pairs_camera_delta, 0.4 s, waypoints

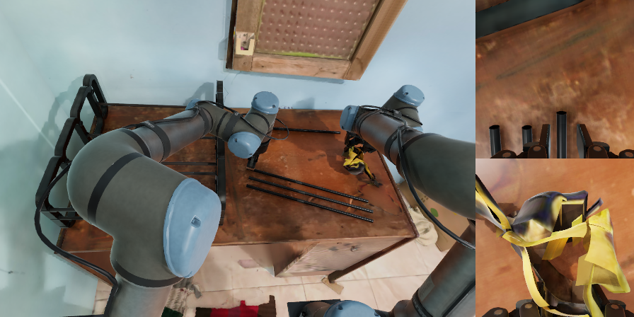R 447 -28 1043, -21 52 83, -95 -32 -5, 45. L 51 22 987, -10 56 82, 25 -79 56, 27. Camera 856, 10 -56 -82

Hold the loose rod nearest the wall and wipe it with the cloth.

R: position x=+0 y=+0 z=+0 grip=-39 | L: position x=-4 y=-89 z=+28 rotation rx=+3.3 ry=-3.5 rz=-5.0 grip=-1
